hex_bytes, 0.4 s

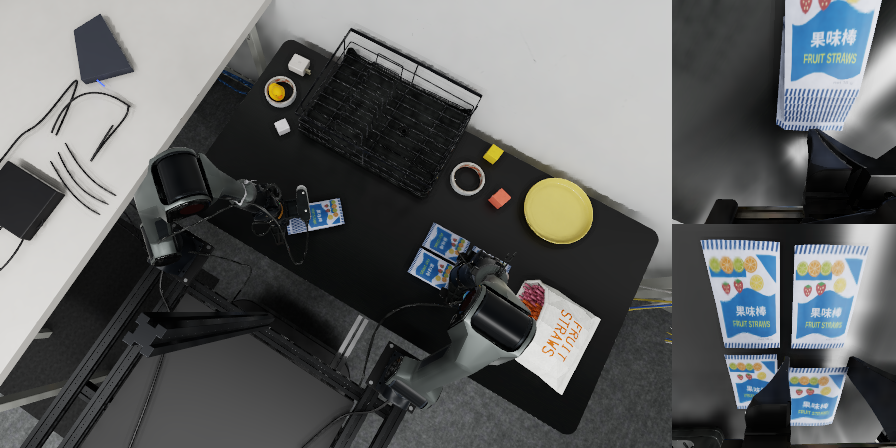R 297 1049 76, -1 100 -2, -50 -2 -87, 72. L -148 1063 236, 8 100 2, 16 0 -99, 0. Camera 1081, 0 98 21, 100 0 0

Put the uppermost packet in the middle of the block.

80980386880780280D5247FF807800800800800FFF
